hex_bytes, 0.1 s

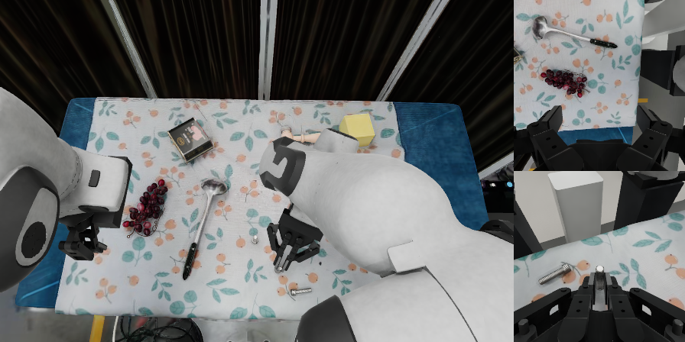R 66 815 108, -33 67 -66, -91 -3 42, 10. L -249 562 143, -1 100 -3, -4 -3 -100, 85. Camera 869, 1 92 38, 100 -1 0

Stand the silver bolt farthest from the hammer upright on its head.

7FC7FA80580B80F7FEFFF800800800800800800004
